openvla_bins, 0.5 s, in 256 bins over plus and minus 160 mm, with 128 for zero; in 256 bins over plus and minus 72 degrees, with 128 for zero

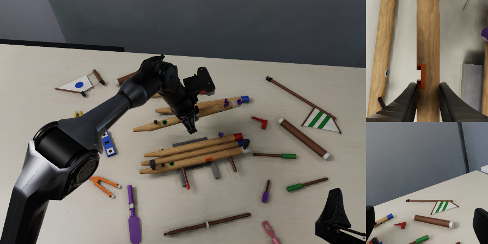R 314 151 506, 29 -79 55, 90 42 11, 97. L 26 -21 795, 34 39 86, 30 82 -49, 21. Camera 734, 0 -55 -83

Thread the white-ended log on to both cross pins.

128 128 128 128 128 128 255 149 203 63 129 133 127 0
